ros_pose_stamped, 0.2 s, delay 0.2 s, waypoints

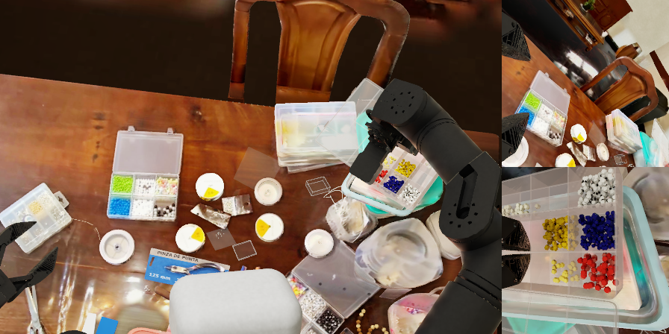R 582 -306 174, 16 -31 -94, 51 84 -19, 2. L 284 401 225, 82 -44 -37, -58 -65 -50, 60. Camera -29 -44 1565, 35 4 -93, 12 -99 0
right_pose: {position: {x: 0.5815, y: -0.3061, z: 0.1744}, orientation: {x: 0.250, y: 0.952, z: -0.129, w: 0.118}}
right_gripper: {position: 0.0020}
left_pose: {position: {x: 0.2837, y: 0.4007, z: 0.2253}, orientation: {x: -0.714, y: 0.419, z: -0.561, w: 0.018}}
left_gripper: {position: 0.0600}

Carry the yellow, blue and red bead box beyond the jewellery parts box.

right_pose: {position: {x: 0.5795, y: -0.3064, z: 0.1804}, orientation: {x: 0.249, y: 0.953, z: -0.128, w: 0.116}}
right_gripper: {position: 0.0000}
left_pose: {position: {x: 0.2862, y: 0.3808, z: 0.2203}, orientation: {x: -0.636, y: 0.507, z: -0.580, w: 0.049}}
left_gripper: {position: 0.0598}
